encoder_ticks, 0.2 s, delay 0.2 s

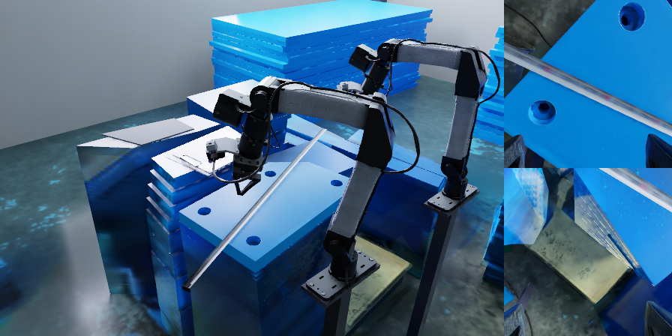R joints 12 93 91 -69 -4 -38, 347 -186 844, 30 13 -94, 76 -64 15, 76. L joints 30 78 82 -78 2 -22, 239 405 861, 26 10 -96, 77 -62 14, 76. Camera -460 954 1401, 67 -56 -49, -64 -77 0
2190,3103,3083,1260,2006,1615,76,2391,2940,2986,1156,2076,1794,76

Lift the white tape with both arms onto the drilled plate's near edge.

2292,3292,3226,1274,2031,1349,64,2506,3031,2956,1193,2056,1551,63
